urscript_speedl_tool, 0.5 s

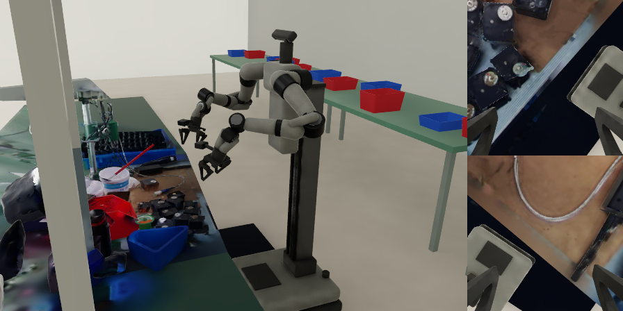R -215 655 1962, -24 91 -35, -82 1 57, 89. L -95 657 1575, -34 91 24, 57 0 82, 89. Base. Camera 814, 0 34 94, 100 0 0

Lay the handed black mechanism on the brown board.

speedl(in_tool([0.000, 0.000, 0.000, 0.00, 0.00, 0.00]), a=5) # right
rq_move(3) # right
speedl(in_tool([0.000, 0.000, 0.000, 0.00, 0.00, 0.00]), a=5) # left
rq_move(3) # left
set_base([0.049, 0.000, 0.000])
